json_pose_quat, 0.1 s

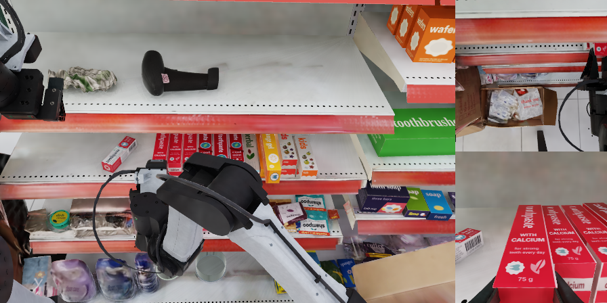R 394 106 51, 100 0 2, 0 -100 0, 30. L 276 274 315, 50 1 -87, -2 -100 -2, 98. Camera -223 -16 702, 72 -4 -69, -4 -100 2
{"right": {"position": [0.394, 0.106, 0.051], "rotation": [0.001, -0.701, 0.000, -0.713], "gripper": 0.030}, "left": {"position": [0.276, 0.274, 0.315], "rotation": [0.006, -0.966, 0.012, -0.259], "gripper": 0.098}}

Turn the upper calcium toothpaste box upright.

{"right": {"position": [0.394, 0.107, 0.042], "rotation": [0.002, -0.701, -0.013, -0.713], "gripper": 0.025}}
